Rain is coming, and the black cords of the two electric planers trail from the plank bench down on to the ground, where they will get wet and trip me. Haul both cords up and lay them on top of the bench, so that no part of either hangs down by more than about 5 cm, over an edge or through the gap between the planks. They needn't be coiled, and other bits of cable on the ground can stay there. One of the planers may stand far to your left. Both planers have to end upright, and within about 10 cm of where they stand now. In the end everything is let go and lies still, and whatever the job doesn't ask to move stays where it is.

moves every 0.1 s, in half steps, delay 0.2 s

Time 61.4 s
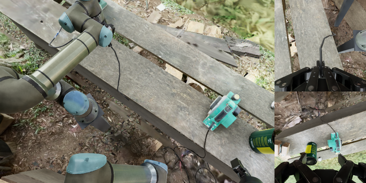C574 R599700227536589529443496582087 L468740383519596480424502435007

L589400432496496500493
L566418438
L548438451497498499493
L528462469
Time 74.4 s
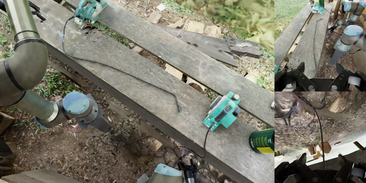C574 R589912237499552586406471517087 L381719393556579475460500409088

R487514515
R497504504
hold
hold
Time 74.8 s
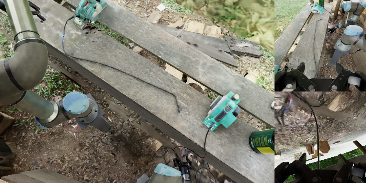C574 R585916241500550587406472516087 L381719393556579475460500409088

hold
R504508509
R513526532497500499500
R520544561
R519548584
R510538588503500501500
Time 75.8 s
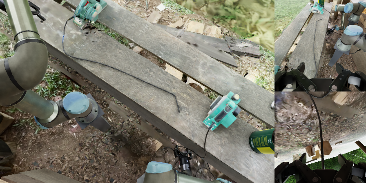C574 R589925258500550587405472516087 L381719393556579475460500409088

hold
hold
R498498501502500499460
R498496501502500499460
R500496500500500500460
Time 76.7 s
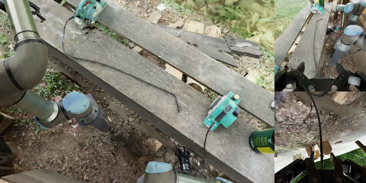C574 R589925258500549587405472516033 L381719393556579475460500409088

R502500499500500500483
R502500499499500498492
R502500499500500500492
R497492495497500504492
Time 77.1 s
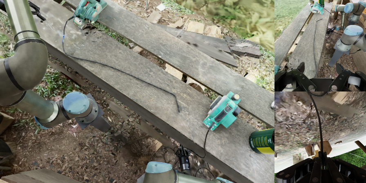C574 R589925258500550587405472516008 L381719393556579475460500409088

R484470481493498514492
R467434462487496528492
R442396447483494539492
R414366443482492546492
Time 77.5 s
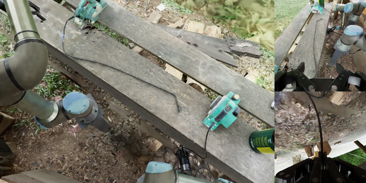C574 R585917253493554584409462516008 L381719393556579475460500409088

R393346446482490546492
R386344454485488544492
R396362467490490536492
R427406481495494522492
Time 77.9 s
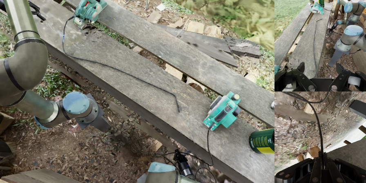C574 R568893245473557577421441516008 L381719393556579475460500409088

R466456494498498510492
R493490499
hold
hold
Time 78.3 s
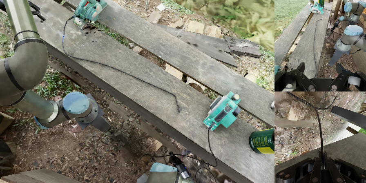C574 R559881243466556576427434516008 L381719393556579475460500409088

hold
R500496500
R500488504498500505492
R497472512496498511492
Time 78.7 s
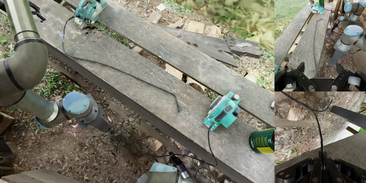C574 R559881243466556575427434516008 L381719393556579475460500409088

R494456520493498519492
R491442528490498522492
R486430535489500527492
R478416543486498531492
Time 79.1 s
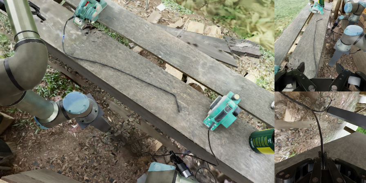C574 R558874246460555573434427518008 L381719393556579475460500409088

R468406550482498537492
R457396555478498539492
R441388558474498539492
R427382561471496538492
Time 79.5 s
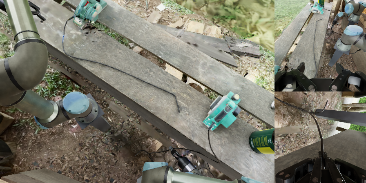C574 R553858254447552567451417526008 L381719393556579475460500409088

R411380559468496539492
R395378554465496538492
R382380544462496537492
R373384535461494536492
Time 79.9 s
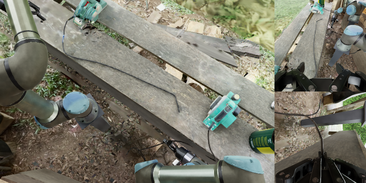C574 R538836265433549555472414542008 L381719393556579475460500409088

R365390523460494532492
R359396511460494528492
R360404499461494525492
R368414487462494522492
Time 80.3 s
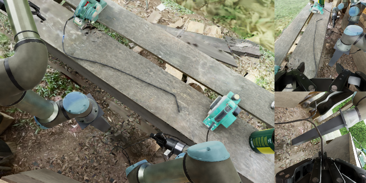C574 R514815270421546540487423563008 L381719393556579475460500409088

R377426478463494520492
R388438473466494516492
R403448472470494512492
R421460473476496509492
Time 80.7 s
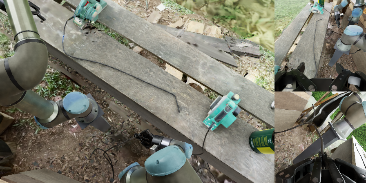C574 R491800267414543526494439579008 L381719393556579475460500409088

R442472476483498506492
R466484483489498505492
R485492492
R495498498
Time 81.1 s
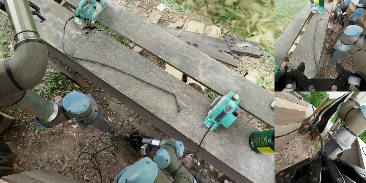C574 R479794263411542519495449586008 L381719393556579475460500409088

hold
hold
hold
hold
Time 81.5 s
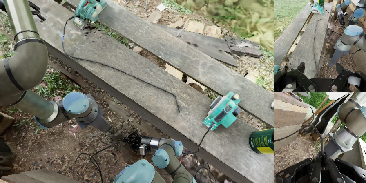C574 R478794263411542519494449586008 L381719393556579475460500409088

R504500503
R517498512496502497492
R535496528491502495492
R555490543488504493492
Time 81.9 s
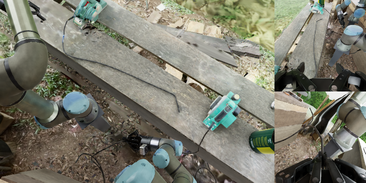C574 R479794263411542519494450586008 L381719393556579475460500409088

R571484557483506492492
R583476569480508490492
R594468584477510489492
R603458593476512487492
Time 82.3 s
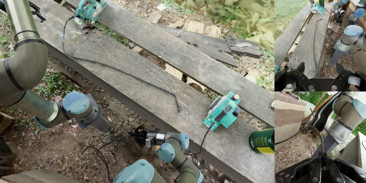C574 R492791273414548518495459591008 L381719393556579475460500409088

R609444601475514485492
R611430609473516484492
R609414615472520482492
R606402618474524481492
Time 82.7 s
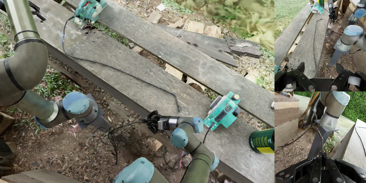C574 R514779295422560516502476597008 L381719393556579475460500409088

R602386618475526481492
R594374615476528482492
R583360611477530484492
R571352606479532483492
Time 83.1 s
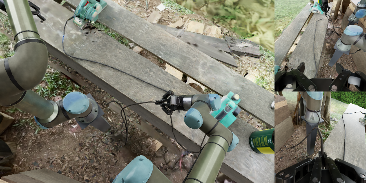C574 R531761314431571518514489598008 L381719393556579475460500409088

R561346597482534484492
R550344587484536485492
R537344575487536486492
R526346565488534488492
